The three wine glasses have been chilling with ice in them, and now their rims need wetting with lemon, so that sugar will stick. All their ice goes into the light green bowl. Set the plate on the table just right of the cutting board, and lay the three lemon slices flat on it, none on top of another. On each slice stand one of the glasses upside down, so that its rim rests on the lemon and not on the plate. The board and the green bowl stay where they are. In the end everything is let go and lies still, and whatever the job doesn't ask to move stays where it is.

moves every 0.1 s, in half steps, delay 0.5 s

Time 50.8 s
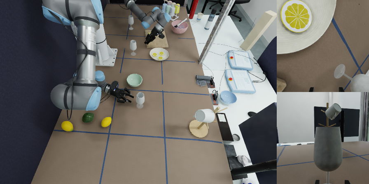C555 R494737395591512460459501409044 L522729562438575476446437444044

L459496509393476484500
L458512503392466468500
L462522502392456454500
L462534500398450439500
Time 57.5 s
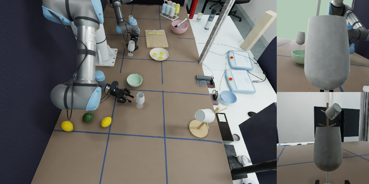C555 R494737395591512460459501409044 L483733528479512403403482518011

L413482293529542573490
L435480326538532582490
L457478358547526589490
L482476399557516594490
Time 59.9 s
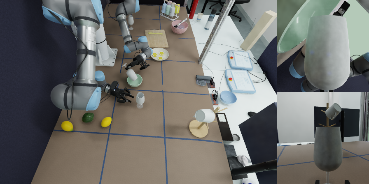C555 R494737395591512460459501409044 L479715456436495423557430457011

L570416458543498559490
L562418465536498550490
L555424471531498541490
L538442479519500528490
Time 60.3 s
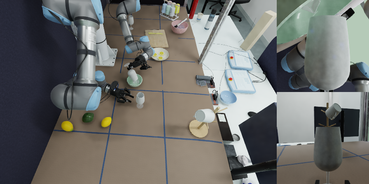C555 R494737395591512460459501409044 L484712453437494422569449449011

L524460485512500517490
L513476490505500509490
L507484493
L505490495
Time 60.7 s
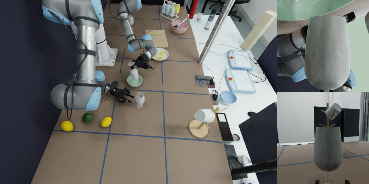C555 R494737395591512460459501409044 L491703448439493421578476442011

L504492496
L504492498
L502496498
hold
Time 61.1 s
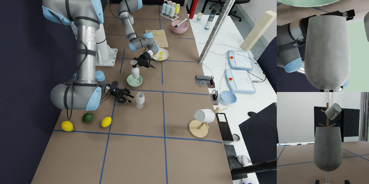C555 R494737395591512460459501409044 L495699446440493420580487441011

hold
hold
hold
hold
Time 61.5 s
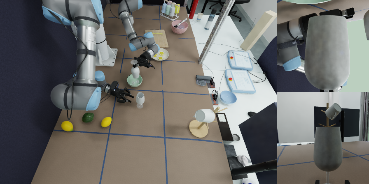C555 R494737395591512460459501409044 L495697446440492420580488441011

L510496517
L520490530502498500490
L547494571502494502490
L571502606504492502490
L595510642504490502490
L612514666506488503490
L622518683506486503490
L629518690506486503490
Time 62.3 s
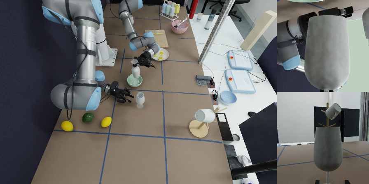C555 R494737395591512460459501409044 L496696447441492420580488442011

L631520694506486503490
L632518696504486504490
L632520698504484504490
L632518698504484504490
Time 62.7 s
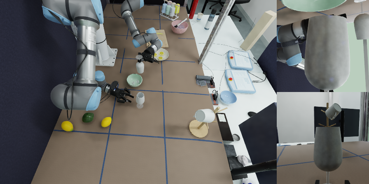C555 R494737395591512460459501409044 L506697462444493418583489445011

L632518698504484504490
L632518698504484504490
L632520698506486503490
L632520698506486503490
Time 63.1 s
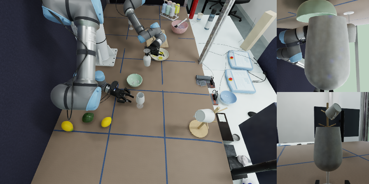C555 R494737395591512460459501409044 L522699485449494414586491449011

L632520698506486503490
L632522700506486503490
L630524696504484504490
L627526693504484504490
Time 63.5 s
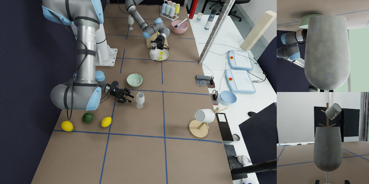C555 R494737395591512460459501409044 L538702508455495411589493455011

L595538644504486504490
L564550595504488502490
L525554539502492502490
L498554498
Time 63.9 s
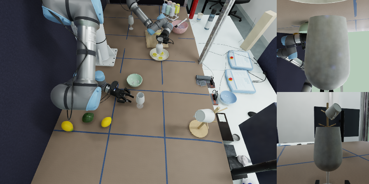C555 R494737395591512460459501409044 L555704531460497408592495460011

L488538483
L484526480
L488516485
L493510493
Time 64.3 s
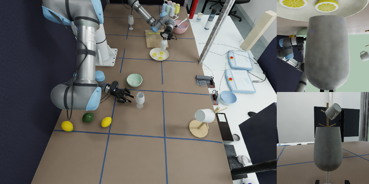C555 R494737395591512460459501409044 L567708549465498406594497466011

L495506495
L496504496
hold
hold
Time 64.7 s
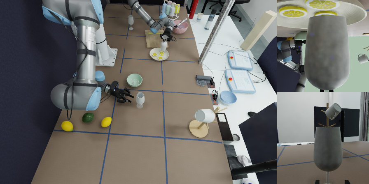C555 R494737395591512460459501409044 L567713549467498406594497467011

hold
hold
hold
hold
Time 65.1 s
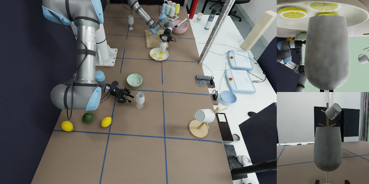C555 R494737395591512460459501409044 L566714548467498406594497467011

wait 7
L497506492
L492514483
L489522477
L486528469
L487528473
L489526479
L492522485
L495520489
L495514491
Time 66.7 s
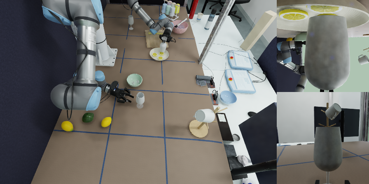C555 R494737395591512460459501409044 L565715547467498406594497467011

L495510493
L495506493
L495502495
L497502494500500500521
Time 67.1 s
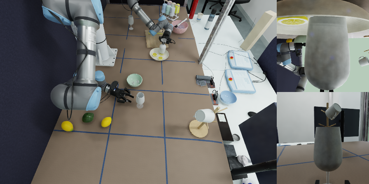C555 R494737395591512460459501409044 L565718545467499406594497467011

L497500494500500500521
L498500496500500500521
L500500496500500500521
L500500498500500500511
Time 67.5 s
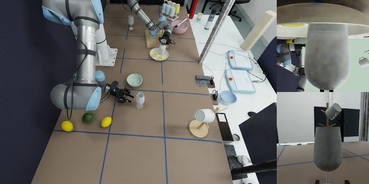C555 R494737395591512460459501409044 L564719545467499406594497467011

hold
hold
hold
hold
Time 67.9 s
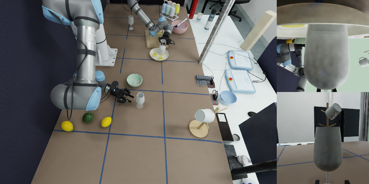C555 R494737395591512460459501409044 L564720544467498406594497467027

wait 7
L507498523
L515496545
L517494577501500494500
L518494601501498488500
L492494620500496464512
L467492629497492444512
L441492648497490420512
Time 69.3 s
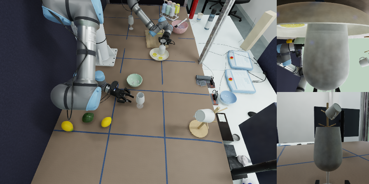C555 R494737395591512460459501409044 L564720544467498406594497467032

L422490662495490404512
L412486675493494392500
L405482686492496384500
L404478692492500382500
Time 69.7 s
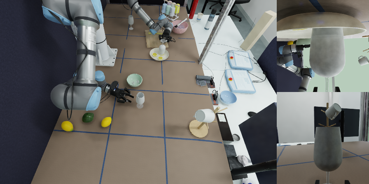C555 R494737395591512460459501409044 L565719555468500405594492468032

L404476696492504380500
L405476700492508380500
L407476702490510378500
L407478702488512379500
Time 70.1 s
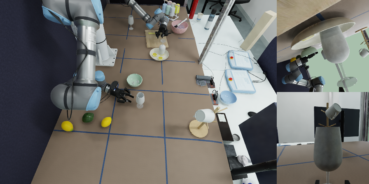C555 R494737395591512460459501409044 L557718574473509404586457472044

L405480702488514379500
L403482701486516381500
L401486701484518381500
L398492697482518381500
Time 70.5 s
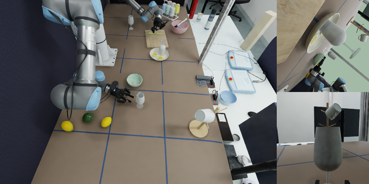C555 R494737395591512460459501409044 L546716598479518404554420474044

L396496695480518382500
L390504692480518382500
L385510691478518382500
L379522687478516382500
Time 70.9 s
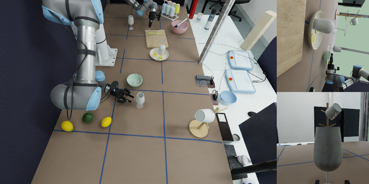C555 R494737395591512460459501409044 L535714622484522404507403477044

L373530684476516382500
L364542677476514382500
L355552670474514382500
L351564658477512386500
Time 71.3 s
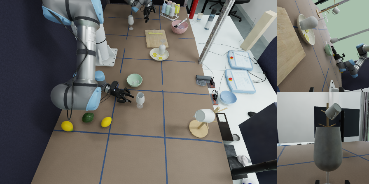C555 R494737395591512460459501409044 L523713646487521403458410486044

L350572646477510392500
L369584606481506410500
L389594567483504425500
L422588523490502449500
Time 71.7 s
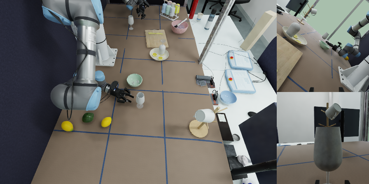C555 R494737395591512460459501409044 L508717668490517402419441498044

L451582492494502468500
L474560481496500484500
L488540481499500492500
L495522489
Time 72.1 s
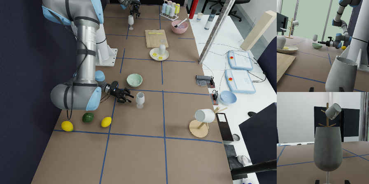C555 R494737395591512460459501409044 L491726685492511401402482506044

L497512492
L500506496
L500504496
hold
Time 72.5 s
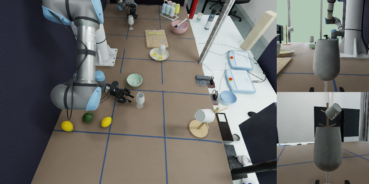C555 R494737395591512460459501409044 L483735686493509401400499507044

hold
hold
hold
hold
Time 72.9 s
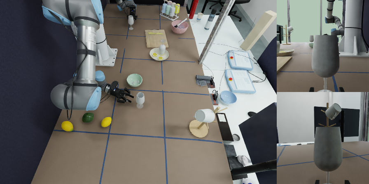C555 R494737395591512460459501409044 L483738685493509401400500507044

L498506480
L497512460
L496522430
L493530406
L493526404
L494522410
L493516424
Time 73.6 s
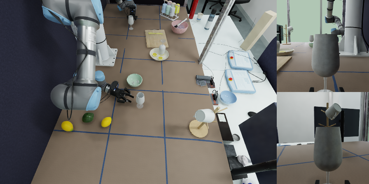C555 R494737395591512460459501409044 L482738684493509401400500507044

L495510436
L497506456
L497504472
L498502484
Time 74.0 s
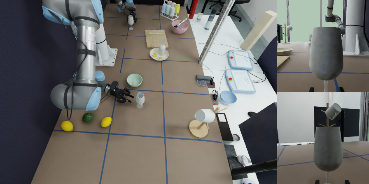C555 R494737395591512460459501409044 L482741674493509401400500507044

L499502492
L500500496500500500460
L500500498500500500460
L500500500500500500460
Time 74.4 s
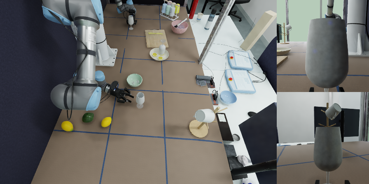C555 R494737395591512460459501409044 L481743666493509401400500507044

hold
L500500502500500500471
L500500502500500500486
L500500502500500500490
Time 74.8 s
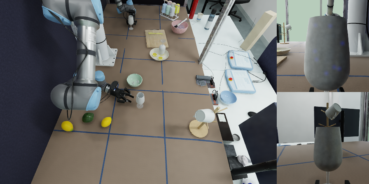C555 R494737395591512460459501409044 L481743665493509401400500507044

L500500502500500500490
L500500502500500500490
hold
hold
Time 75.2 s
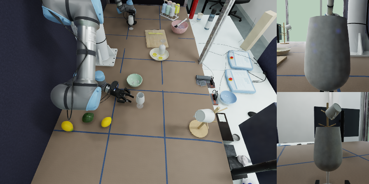C555 R494737395591512460459501409044 L481743665493509401400500507011

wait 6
L500472498
L500442496
L493432442501506506490
L485432391506510513490
L478448331506514519490
L473464290509516523490
L468476264511518527490
L466484246511520529490
L465488238511520529490
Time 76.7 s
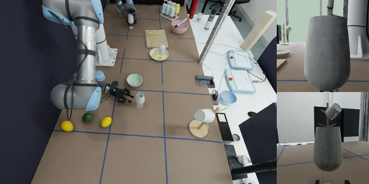C555 R494737395591512460459501409044 L481738663492509401400499508011

L465490236509522529490
L463490235509522529490
L463490235509522529490
L463490235512520531490
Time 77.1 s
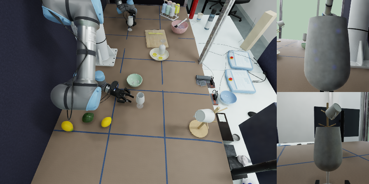C555 R494737395591512460459501409044 L479733640485511402401490514011

L463490235512520531490
L463490235512520531490
L465490234511522529490
L465492234511522529490
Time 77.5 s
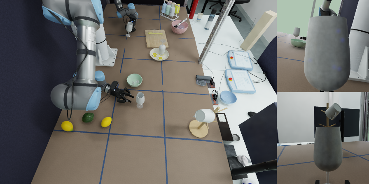C555 R494737395591512460459501409044 L475732608475513404405477521011

L465494234511522529490
L465494234511522529490
L463494235512520531490
L463492235512520531490
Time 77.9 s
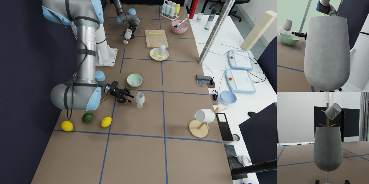C555 R494737395591512460459501409044 L471732576466514407411465528011

L463492235512520531490
L465492234512520531490
L465492234511522529490
L467490234516522536490
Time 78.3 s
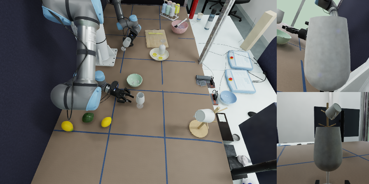C555 R494737395591512460459501409044 L467731544456513411419453534011

L469488236519520544490
L482482279536516564490
L495478319550512583490
L509476374564508597490
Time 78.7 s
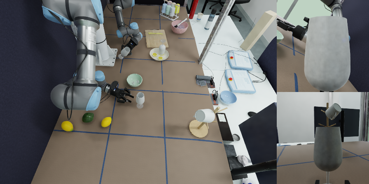C555 R494737395591512460459501409044 L464731512447511416428441538011

L520476415573504606490
L539464437577502610490
L552454448581502611490
L564444446581502611490
